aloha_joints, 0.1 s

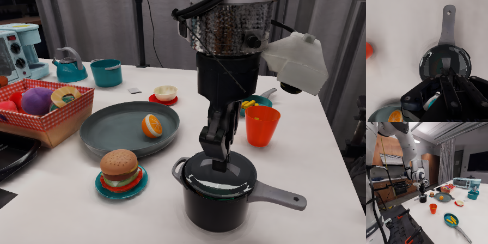R joints 8 19 17 -135 -12 154 33, 457 218 105, -1 -1 -100, -2 100 -1, 12. Camera 387 499 339, 37 -78 -50, -91 -41 -2
[0.131, 0.340, 0.290, -2.363, -0.212, 2.687, 0.581, 0.13]

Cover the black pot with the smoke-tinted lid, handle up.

[0.142, 0.363, 0.281, -2.348, -0.219, 2.694, 0.587, 0.00]
